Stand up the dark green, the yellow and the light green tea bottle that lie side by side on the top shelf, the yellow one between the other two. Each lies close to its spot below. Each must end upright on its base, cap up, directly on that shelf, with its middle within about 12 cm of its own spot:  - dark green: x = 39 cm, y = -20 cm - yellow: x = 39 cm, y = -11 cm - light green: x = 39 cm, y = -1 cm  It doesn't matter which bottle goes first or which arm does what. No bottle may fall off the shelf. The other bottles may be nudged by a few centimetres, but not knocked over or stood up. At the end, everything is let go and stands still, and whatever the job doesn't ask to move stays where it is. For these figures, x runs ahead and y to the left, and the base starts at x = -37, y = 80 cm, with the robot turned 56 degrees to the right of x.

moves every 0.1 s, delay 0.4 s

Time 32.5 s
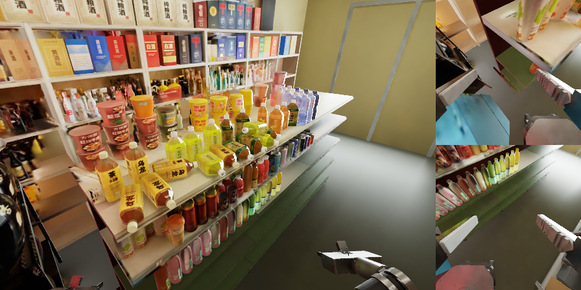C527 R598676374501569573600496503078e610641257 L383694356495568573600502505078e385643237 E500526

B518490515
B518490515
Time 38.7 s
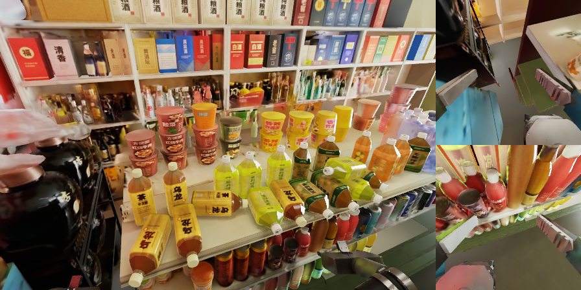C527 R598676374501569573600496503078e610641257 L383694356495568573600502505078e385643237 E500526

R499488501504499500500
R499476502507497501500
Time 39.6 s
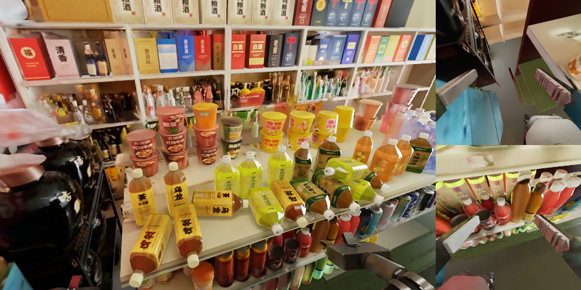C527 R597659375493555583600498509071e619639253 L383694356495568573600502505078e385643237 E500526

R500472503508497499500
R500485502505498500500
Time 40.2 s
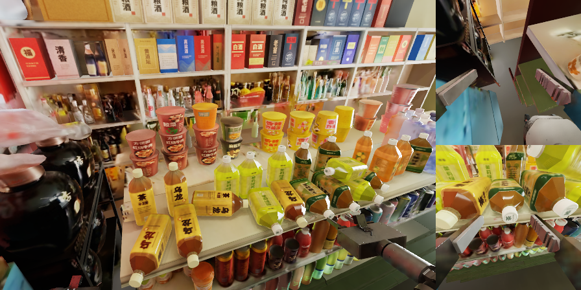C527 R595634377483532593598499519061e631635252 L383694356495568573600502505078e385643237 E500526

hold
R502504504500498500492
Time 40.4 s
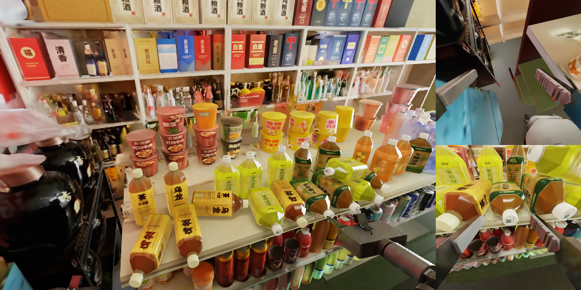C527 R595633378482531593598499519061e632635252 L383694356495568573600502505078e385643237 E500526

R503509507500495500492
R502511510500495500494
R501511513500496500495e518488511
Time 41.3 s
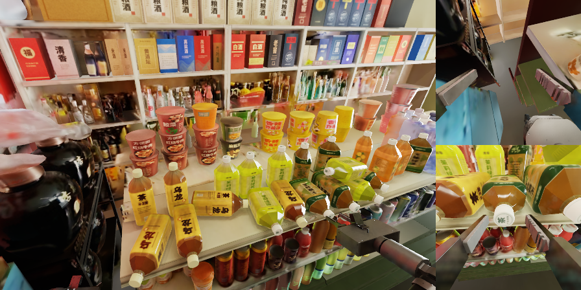C527 R596640384475532592596499526048e639630256 L383694356495568573600502505078e385643237 E500526

R500500501500500500471
R500500500500500500471e504497501
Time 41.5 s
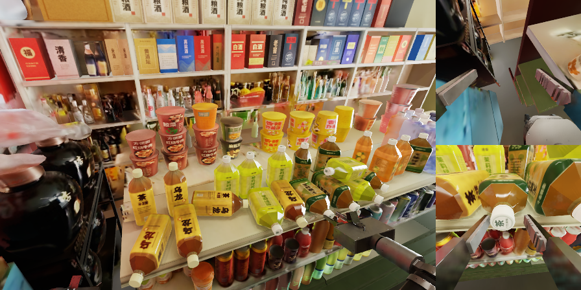C527 R596641387475532591596499527044e638630259 L383694356495568573600502505078e385643237 E500526

R500500500500500500471
hold
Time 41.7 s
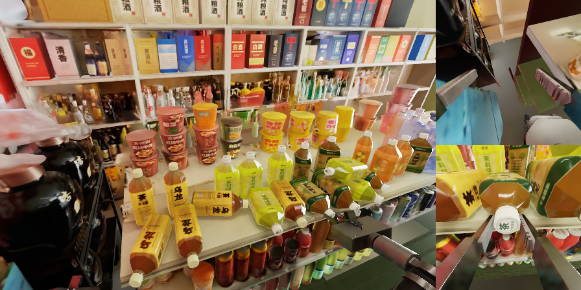C527 R595641388475532591596499527030e638630260 L383694356495568573600502505078e385643237 E500526

hold
hold
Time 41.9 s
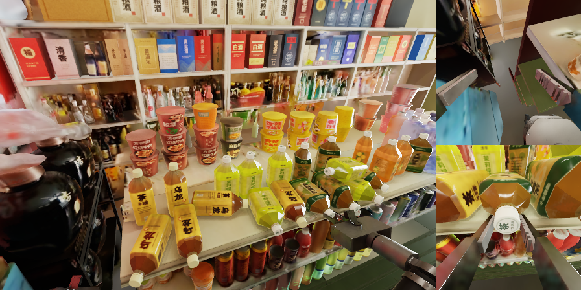C527 R595641388475532591596499527030e638630260 L383694356495568573600502505078e385643237 E500526

R499488502
R499476504
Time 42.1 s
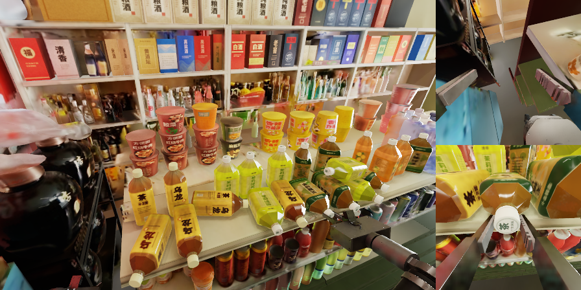C527 R595641388475532591596499527030e638630260 L383694356495568573600502505078e385643237 E500526

R499464506
R498457508
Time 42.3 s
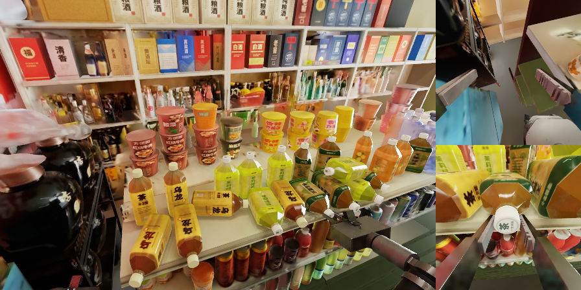C527 R595641388475532591596499527030e638630260 L383694356495568573600502505078e385643237 E500526

R498454512
R497453516
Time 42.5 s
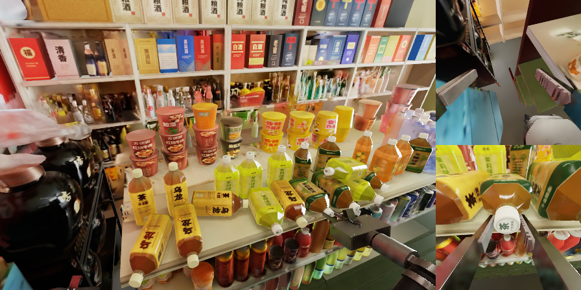C527 R594639389475533591596499527030e639628262 L383694356495568573600502505078e385643237 E500526

R495456521
R494460525
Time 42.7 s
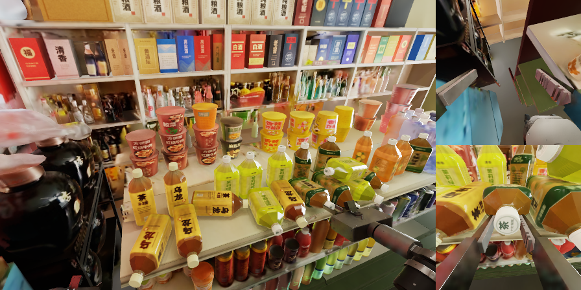C527 R594631390474533591596499527030e642625266 L383694356495568573600502505078e385643237 E500526

R494466527
R493471528
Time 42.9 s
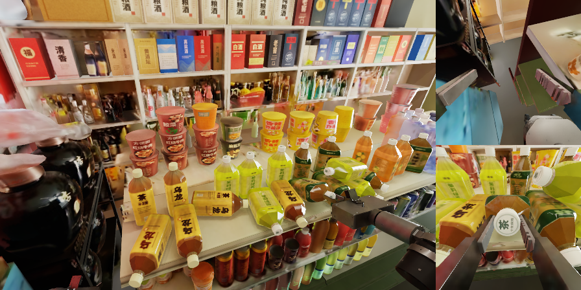C527 R593621393474533591596499527030e643621273 L383694356495568573600502505078e385643237 E500526

R494477524
R495482519
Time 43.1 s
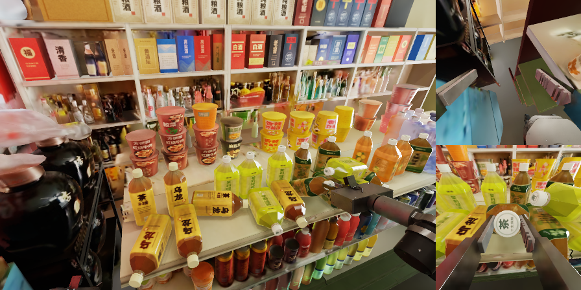C527 R592612398475533591596499527030e643617280 L383694356495568573600502505078e385643237 E500526

R497490510
R499495502e503494502
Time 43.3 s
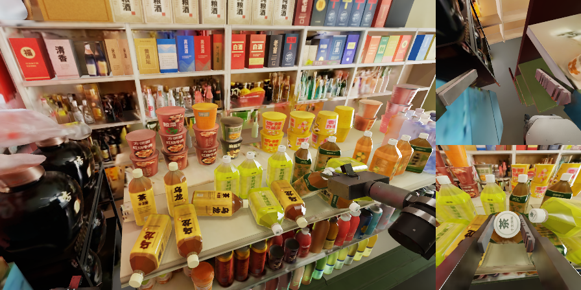C527 R590606404475533591596499527030e641612287 L383694356495568573600502505078e385643237 E500526

Re505496499
R502498500
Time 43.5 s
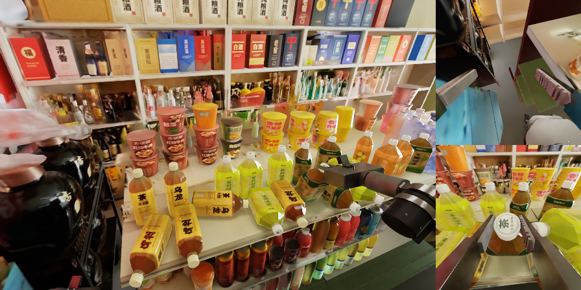C527 R589602408475533591596499527030e639609291 L383694356495568573600502505078e385643237 E500526

hold
hold
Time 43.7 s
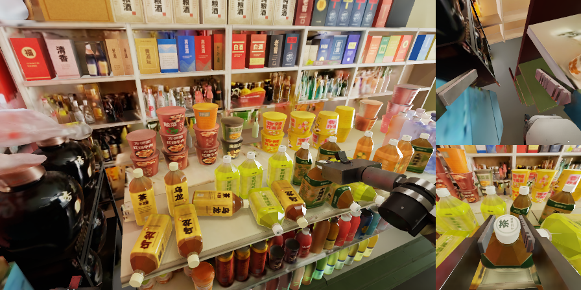C527 R588600410475533591596499527030e638608293 L383694356495568573600502505078e385643237 E500526

hold
hold
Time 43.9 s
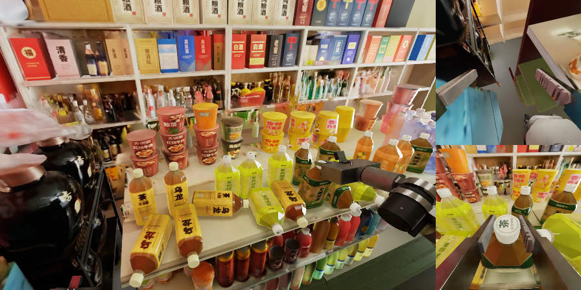C527 R588600410474533591596499527030e639607293 L383694356495568573600502505078e385643237 E500526

R500501503498500500490
R499503507497500499490
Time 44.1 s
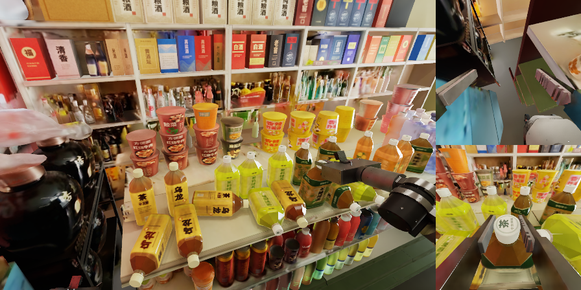C527 R588600410474533591596499527030e639607294 L383694356495568573600502505078e385643237 E500526

R498504508496500499490
R497505508495500499490
R497505508496500499490
R498504507496500499490
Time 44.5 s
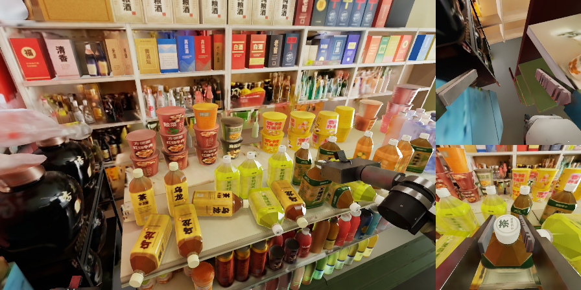C527 R588601411475534590596499527030e639606295 L383694356495568573600502505078e385643237 E500526

R499504504
R499504502
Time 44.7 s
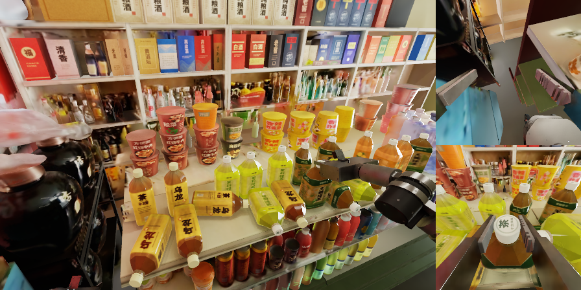C527 R588602413475538589596499527030e638604296 L383694356495568573600502505078e385643237 E500526

R499504501499500500514
R500503500499500500513e502496501
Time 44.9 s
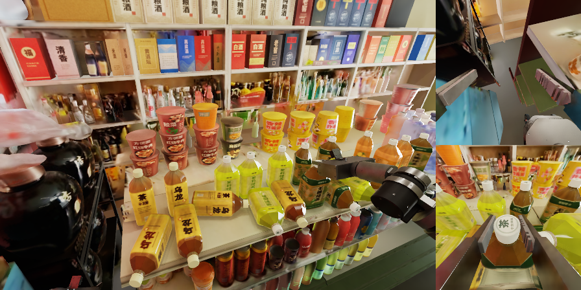C527 R587603414476541588596499527030e637602298 L383694356495568573600502505078e385643237 E500526

R501502500499500500507
hold
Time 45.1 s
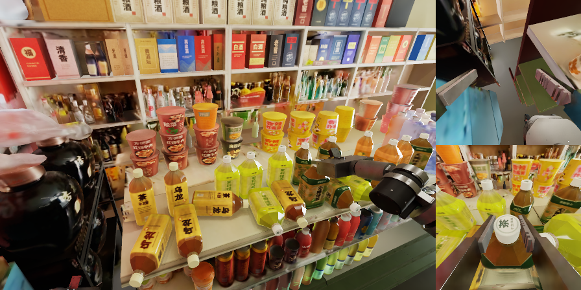C527 R587603415476541588596499527030e636601299 L383694356495568573600502505078e385643237 E500526

hold
hold
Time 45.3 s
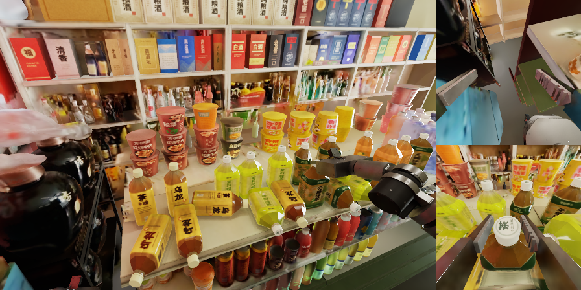C527 R586603415476541588596499527040e636601299 L383694356495568573600502505078e385643237 E500526

hold
R503500488500500500511
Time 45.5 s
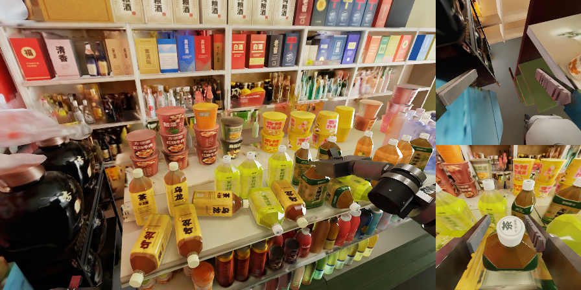C527 R586603415475542587596499528044e636600300 L383694356495568573600502505078e385643237 E500526

R506499476500500500511
R508502466
R506504460
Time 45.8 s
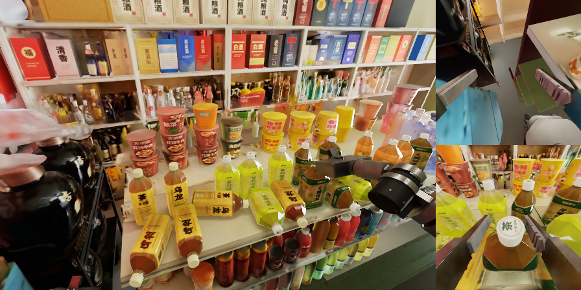C527 R586603415475542587596499528044e637600299 L383694356495568573600502505078e385643237 E500526

R499512460501502499500
R492519461502503500500
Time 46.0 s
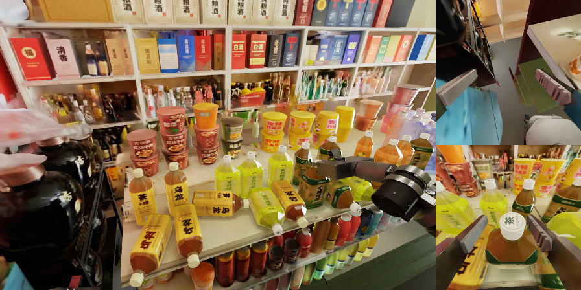C527 R587603412475542587596499528053e638601298 L383694356495568573600502505078e385643237 E500526

R484527464503504500500
R478532466503505500500
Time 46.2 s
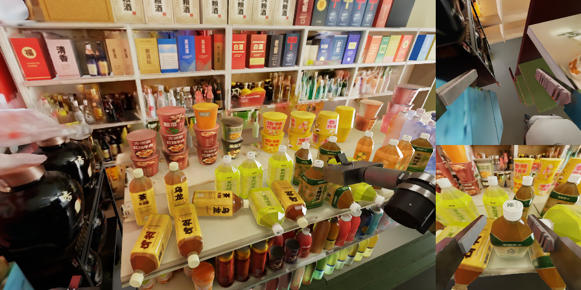C527 R588603404475542587596499528054e642604293 L383694356495568573600502505078e385643237 E500526

R474534466503504500500
R474534467503504500500e469539468
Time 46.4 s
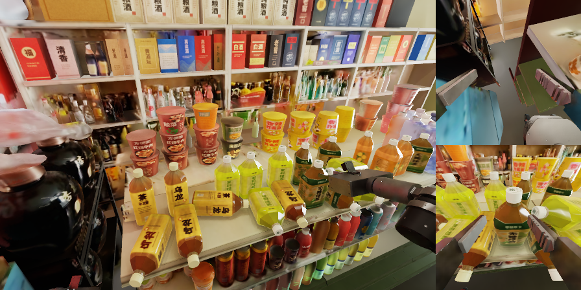C527 R588606395477540588597499526054e644608287 L383694356495568573600502505078e385643237 E500526

R474533468502504500500e467536466
R475532469502505501500
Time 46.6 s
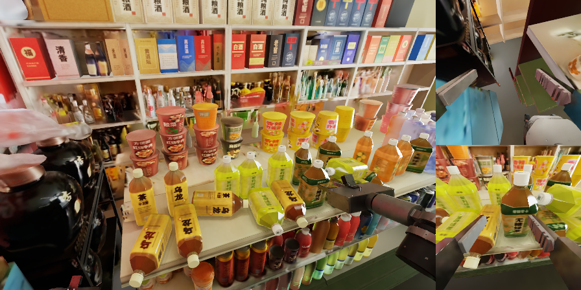C527 R585612387480538590598499522054e643615281 L383694356495568573600502505078e385643237 E500526

R480526474503504500500
R483520479502502500500
